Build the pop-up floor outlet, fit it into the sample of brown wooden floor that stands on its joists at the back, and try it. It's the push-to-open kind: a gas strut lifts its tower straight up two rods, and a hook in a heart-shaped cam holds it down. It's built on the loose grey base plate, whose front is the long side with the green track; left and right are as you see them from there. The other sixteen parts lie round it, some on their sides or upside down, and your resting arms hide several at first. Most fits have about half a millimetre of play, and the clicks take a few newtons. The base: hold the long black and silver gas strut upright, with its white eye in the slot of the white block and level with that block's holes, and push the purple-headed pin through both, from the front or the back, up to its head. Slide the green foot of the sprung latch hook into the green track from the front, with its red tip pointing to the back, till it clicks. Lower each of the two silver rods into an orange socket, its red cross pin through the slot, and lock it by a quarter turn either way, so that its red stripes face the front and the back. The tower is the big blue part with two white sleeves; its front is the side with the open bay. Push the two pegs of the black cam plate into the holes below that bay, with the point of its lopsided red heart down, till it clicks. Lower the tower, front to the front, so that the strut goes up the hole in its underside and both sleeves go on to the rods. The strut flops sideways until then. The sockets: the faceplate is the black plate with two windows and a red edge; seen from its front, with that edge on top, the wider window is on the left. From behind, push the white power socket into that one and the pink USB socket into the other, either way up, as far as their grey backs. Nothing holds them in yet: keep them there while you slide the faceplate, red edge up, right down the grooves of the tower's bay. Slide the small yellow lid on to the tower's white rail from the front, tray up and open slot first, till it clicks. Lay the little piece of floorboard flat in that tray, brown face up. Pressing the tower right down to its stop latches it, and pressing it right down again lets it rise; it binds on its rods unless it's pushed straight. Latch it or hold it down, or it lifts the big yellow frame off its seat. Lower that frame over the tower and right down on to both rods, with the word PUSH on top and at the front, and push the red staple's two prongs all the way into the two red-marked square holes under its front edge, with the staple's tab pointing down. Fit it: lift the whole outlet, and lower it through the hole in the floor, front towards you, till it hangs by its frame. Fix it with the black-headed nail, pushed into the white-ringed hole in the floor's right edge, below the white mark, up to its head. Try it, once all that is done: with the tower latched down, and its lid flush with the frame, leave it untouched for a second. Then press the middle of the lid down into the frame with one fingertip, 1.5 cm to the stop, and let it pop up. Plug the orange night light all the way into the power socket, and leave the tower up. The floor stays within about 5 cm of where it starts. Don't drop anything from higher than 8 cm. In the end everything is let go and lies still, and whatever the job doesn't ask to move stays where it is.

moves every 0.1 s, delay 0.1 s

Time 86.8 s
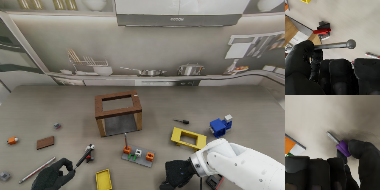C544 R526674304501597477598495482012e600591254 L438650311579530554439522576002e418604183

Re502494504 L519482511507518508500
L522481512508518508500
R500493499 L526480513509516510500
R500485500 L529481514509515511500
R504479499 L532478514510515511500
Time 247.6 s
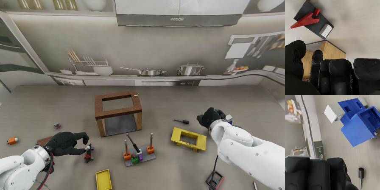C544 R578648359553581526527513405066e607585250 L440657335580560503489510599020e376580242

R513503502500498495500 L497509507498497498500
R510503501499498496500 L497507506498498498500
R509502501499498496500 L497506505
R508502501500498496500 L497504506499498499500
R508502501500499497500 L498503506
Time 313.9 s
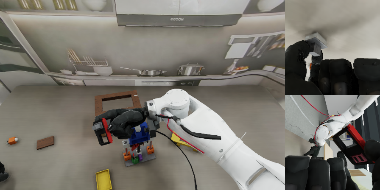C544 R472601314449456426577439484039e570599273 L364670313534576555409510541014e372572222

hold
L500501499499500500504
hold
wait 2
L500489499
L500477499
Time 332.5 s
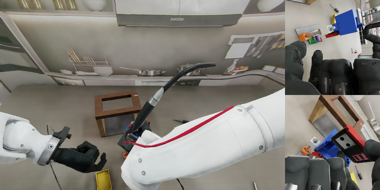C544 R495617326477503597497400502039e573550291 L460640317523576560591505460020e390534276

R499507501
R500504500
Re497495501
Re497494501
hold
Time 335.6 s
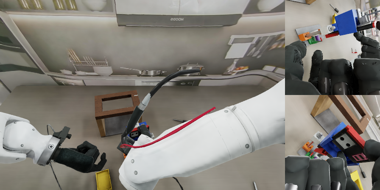C544 R495623326477506597494400505039e569550293 L460640317523576560591505460020e390534276

hold
R499502499
R499504499501500499500
R499505499
R500506499
R500506499
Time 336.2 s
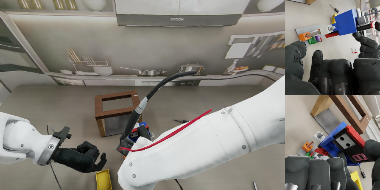C544 R495625326477505597493400503039e568551293 L460640317523576560591505460020e390534276

R500506499
R500506500
R500506500
R500504499
hold
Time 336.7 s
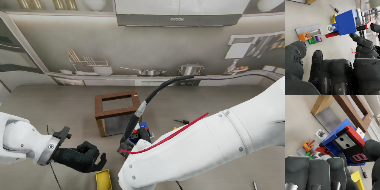C544 R495627326477505597493400504039e567552293 L460640317523576560591505460020e390534276

hold
hold
R499502499500500499500
R499504499500501498500
R500503499
hold
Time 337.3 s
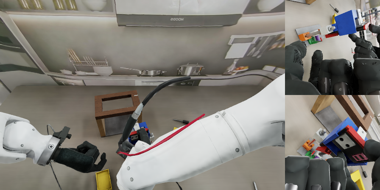C544 R495627326478505597491400504039e566552294 L460640317523576560591505460020e390534276

hold
hold
R500500499500500500514
R501500498500500500509
R501500498
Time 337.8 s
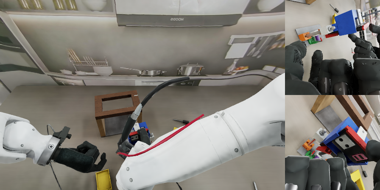C544 R495628325478505597491400504046e565552294 L460640317523576560591505460020e390534276

hold
hold
hold
hold
R502499495
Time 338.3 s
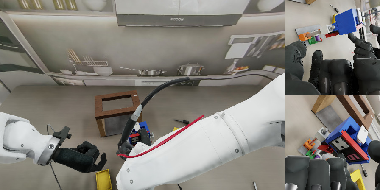C544 R495628325478505597491400504046e565552294 L460640317523576560591505460020e390534276

R503499491
R503500490
R502500492
R502500492
R502500493
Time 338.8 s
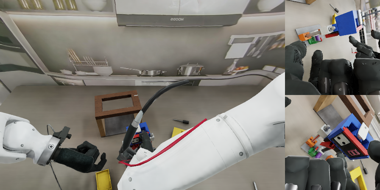C544 R496627321479505598491400504046e566552294 L460640317523576560591505460020e390534276

R502500493
R502500493
R501501496
R500501498
hold
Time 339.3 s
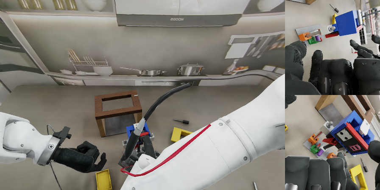C544 R497628318478505597491400503046e567552293 L460640317523576560591505460020e390534275

hold
R499488502500493500473 L493495491498493497540
R499476503500486499473 L486489482496486495540
R500470505501484499493 L483486478495482495540
R499470505502483499500 L484484479496482494534
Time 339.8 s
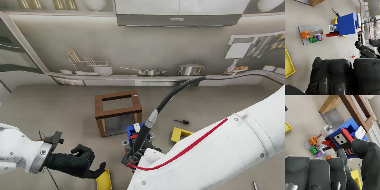C544 R497621319462506592489401502017e574547290 L455638311517578560597499475071e384533267

R499473506502483499500 L486486481496482494519
R500476507501484499500 L487489483495482494505
R500481508501484499500 L490491485495482494500
R499483510501484499500 L491494487496482494500
R500488511501484498500 L493497487496483494500
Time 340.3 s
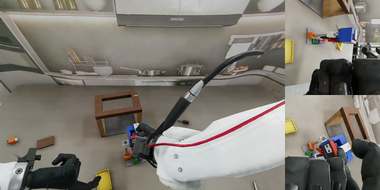C544 R496610322435506576487401497017e587539283 L449633302505582557599488508089e376532252

R501490512502485499500 L494500488495483495500
R502493513501485499500 L496502489495483495500
R502495513501484498500 L497503489495483494500e494508487
R502496515501484498500 L497505489494483494500e493512487
R501498515501485498500 L498505491495482494500
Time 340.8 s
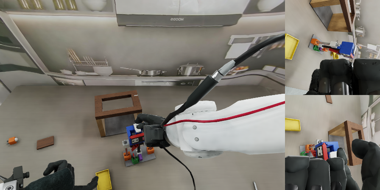C544 R495607327414507551486401491017e594536278 L445635297496587549590482539089e373535246

R502499516501485498500e505504497 L500506492495482494500
R501500515501485498500e503506499 L501508491495483494500
R500502516501485499500 L501510492495483494500
R500503516500484499500 L502511492494483493500
R501504512500490499500 L503507494496488495500
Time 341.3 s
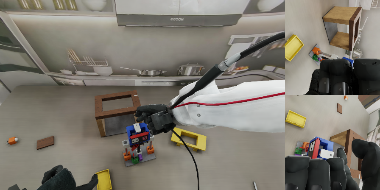C544 R494607334403509523487402485017e595537277 L445639294491591540571478567089e370544240

R502503508500496499500 L502504496498493497500
R500504502499496499500 L502503498498496498500
R500503503500496499500 L501503498498496499500
R500503504500496499500 L501503499499495499500
R499503503500496500500 L502502499499495498500
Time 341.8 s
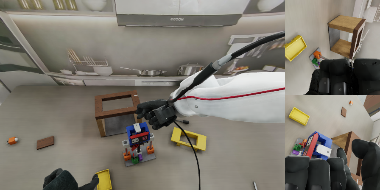C544 R494608336402510515487402483017e593537279 L445641293489593535563479574089e369551235

R500503503500496500500 L502502499499496498500
R500504503500496499500 L502502499499496498500
R499506507500491498500 L502507499497490497500
R499509510500485498500 L503511500496484495500
R501512514500484498500 L506512501496482493500
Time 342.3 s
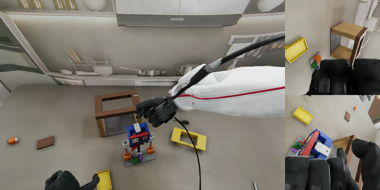C544 R494609339401511499489403480017e589538282 L445645293488595529550480584089e370562227

R501513514500485498500 L507512502495482493500
R500515513500485498500e480511514 L507513503495482494500
R500516512501484498500e478513514 L508513505496482494500
R498518511500485499500 L510514507496482494500
R499520511500485498500 L511514508496482494500
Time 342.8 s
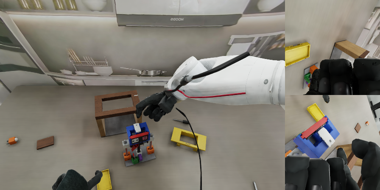C544 R493616344406514469493403476017e578543288 L448652294490598517519485597089e379585214

R501526509501484498500 L514515512496482493500
R501528508501484498500 L516516514496483493500
R501529506500486498500 L516515516496484494500
R500525506500489498500 L515513516497486495500
R501521505500491498500 L514510514498489496500
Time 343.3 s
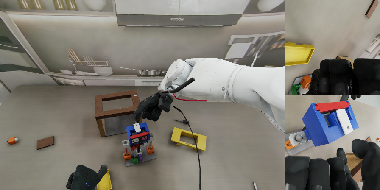C544 R493629346419517444498403474017e563551294 L454660300496600507488493599089e395604210

R501512503500495499500 L509505508499494498500
R499508500500498499500 L507504507499496498500
R497506498501498500500 L506506507499495498500
R495506496 L506506507499495498500
R496505497500498499500 L505504506499495499500
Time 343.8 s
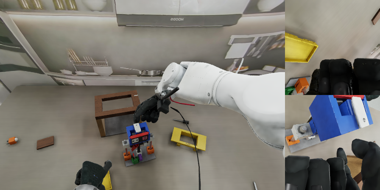C544 R492633347423518439498404473017e557556295 L457664303499600504478496597089e404612212

R496504497 L505503505499495499500
R496504498500498500500 L506503505499496498500
R497505498 L505504505499496499500
R497504497499498500500 L503504504499497499500
R499502498 L503501503
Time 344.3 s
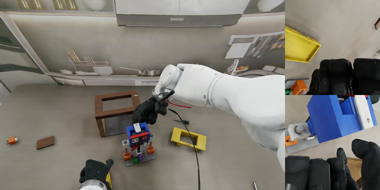C544 R490635345425518436499404474017e555558295 L459666305500600502471499596089e409615213

hold
hold
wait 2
L498506499
L496510498500500501500
L496509497
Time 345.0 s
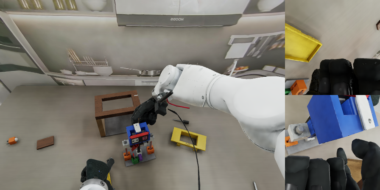C544 R490635345425518436499403474017e554558295 L459668306501600502471498596089e410616214

L497508498
L497507498
L497508497
L497507498
L497507498
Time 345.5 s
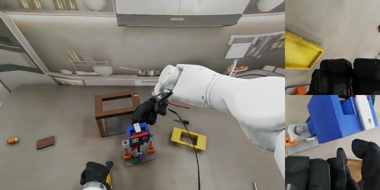C544 R490635345425518436499403474017e554558295 L458671305500600502471498596089e410615213

L497508499
L497506499
L498503499
hold
hold
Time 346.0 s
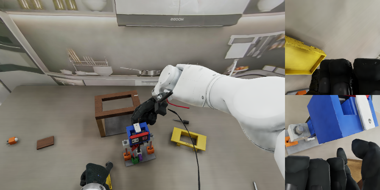C544 R490635345425518436499403474017e554558295 L457673305500600502471498596089e410615213

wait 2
L499500499500500501475
L499500499500500500475
L500500500500500500492
L500501499500500500494
L500501499500500500494
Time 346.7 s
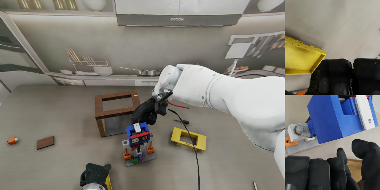C544 R490635345425518436499403474017e554558295 L457673305500600502471498596072e408614213

L500501499500500500494
L500500500500500500504
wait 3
L500489500
L499477500
L487463503501506500500
L473456504502513499500
L463454506502516500500
L460455505502518501500
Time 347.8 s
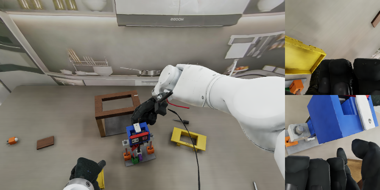C544 R490635345425518436499403474017e554558295 L449658304502600500485500599072e395603214

L470457507502519501500
L480460507502519502500
L492461508502519501500
L498463507502519501500
L506464508502520501500
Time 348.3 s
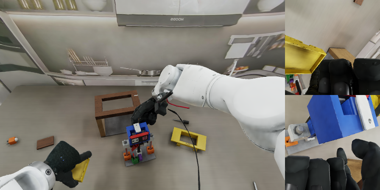C544 R490635345425518436499403474017e554558295 L441638308504600501519499598072e374577219

L511466507501520501500e492474509
L516466509501519500500e496485510
L520466510501518499500
L524467513502519500500
L526468514503519500500
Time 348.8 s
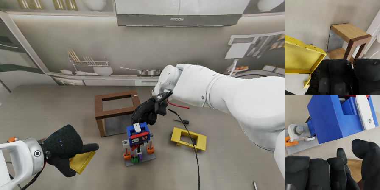C544 R490635345425518436499403474017e554558295 L451623310507600498551499586072e371558230

L524473512503520503500e512418555
L528478510502521503500
L533485507500520501500
L534489506500518501500
L523494503500512501500
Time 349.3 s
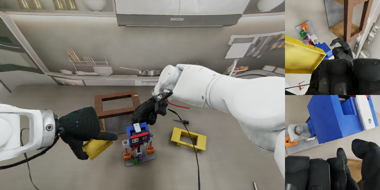C544 R490635345425518436499403474017e554558295 L466612315505600498577498564072e377531253

L524497503500512500500
L532498504500515499500
L527499503500512500500
L518502500500507500500
L515503500500505500500
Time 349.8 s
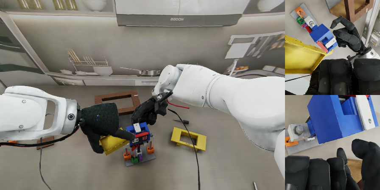C544 R490635345425518436499403474017e554558295 L477612317505600497587497549072e386525266

L515503500500505500500
L515503500500505499500
L514503500500505499500
L514503500500505500500
L515503500500506500500
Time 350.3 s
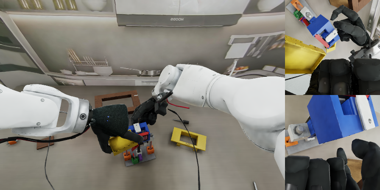C544 R490635345425518436499403474017e554558295 L484614318505600496591497542072e392525273

L515504499500506499500
L522508500500507499500
L527510500500509499500
L526510500500509500500
L521508500500507500500
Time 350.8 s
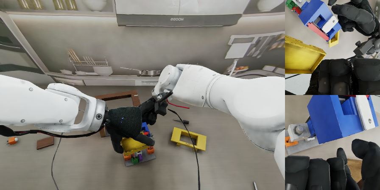C544 R490635345425518436499403474017e554558295 L494618319505600496595497531072e399526280

L517506499500506500500
L510505503500504500500
L504504506
L502503507
L502501503
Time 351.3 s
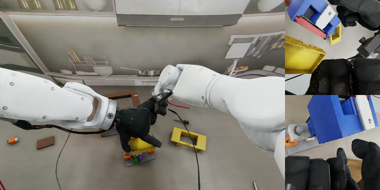C544 R490635345425518436499403474017e554558295 L498621321504600495597497526072e405528285

L502500503
L502501504500502499500
L502502506
L502502505
L502500502
